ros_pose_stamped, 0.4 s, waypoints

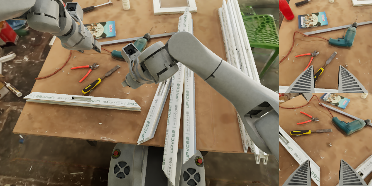R 579 119 187, 44 31 -84, 66 -75 7, 74. L 659 291 260, 47 2 -88, 3 -100 -1, 61. Camera 122 9 833, 51 10 -85, 10 -99 -6
right_pose: {position: {x: 0.5785, y: 0.1190, z: 0.1872}, orientation: {x: -0.894, y: -0.349, z: -0.272, w: 0.067}}
right_gripper: {position: 0.0737}
left_pose: {position: {x: 0.6593, y: 0.2911, z: 0.2598}, orientation: {x: -0.970, y: -0.015, z: -0.241, w: 0.009}}
left_gripper: {position: 0.0606}

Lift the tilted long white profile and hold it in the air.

right_pose: {position: {x: 0.6368, y: 0.0097, z: 0.1634}, orientation: {x: -0.925, y: -0.129, z: -0.352, w: 0.053}}
right_gripper: {position: 0.0747}
left_pose: {position: {x: 0.6591, y: 0.2909, z: 0.2597}, orientation: {x: -0.970, y: -0.015, z: -0.241, w: 0.008}}
left_gripper: {position: 0.0624}
